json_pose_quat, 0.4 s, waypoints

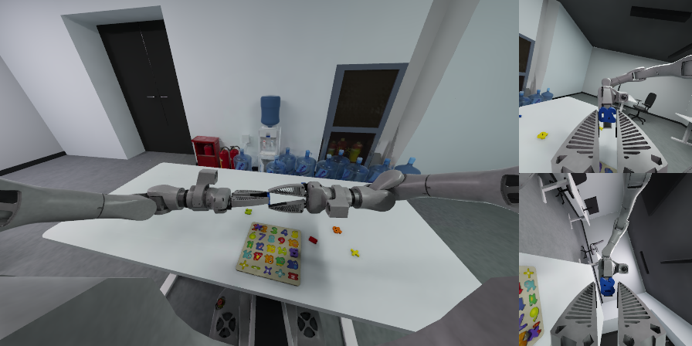R 166 -15 251, 0 100 -1, 27 1 96, 46. L 168 14 255, 0 -100 0, -97 0 26, 36. Base. Camera -238 26 581, 87 0 -50, 0 -100 -1
{"right": {"position": [0.166, -0.015, 0.251], "rotation": [0.094, -0.096, -0.703, -0.698], "gripper": 0.046}, "left": {"position": [0.168, 0.014, 0.255], "rotation": [0.563, 0.559, -0.431, 0.430], "gripper": 0.036}, "base": [0.000, 0.000, 0.000]}

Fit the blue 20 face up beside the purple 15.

{"right": {"position": [0.167, -0.014, 0.253], "rotation": [0.093, -0.095, -0.702, -0.699], "gripper": 0.042}, "left": {"rotation": [0.562, 0.560, -0.431, 0.429], "gripper": 0.031}}
